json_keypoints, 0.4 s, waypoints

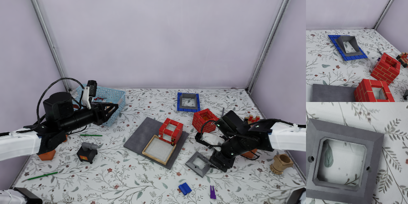R 211 -209 72, 28 26 -92, 85 -52 11, 72. L 315 177 240, 67 -72 -16, -62 -67 41, 33. Camera -184 17 678, 77 1 -64, 1 -100 -1
{"right": {"points": [176.5, -240.2, 182.4, 171.8, -184.7, 66.6, 249.7, -232.4, 77.1]}, "left": {"points": [233.7, 262.9, 260.2, 298.3, 158.8, 251.2, 330.9, 194.3, 229.5]}}

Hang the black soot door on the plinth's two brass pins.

{"right": {"points": [201.8, -246.0, 221.3, 198.5, -215.5, 100.0, 266.4, -229.7, 115.4]}, "left": {"points": [192.4, 216.2, 242.2, 223.9, 98.9, 261.2, 269.0, 120.0, 243.0]}}
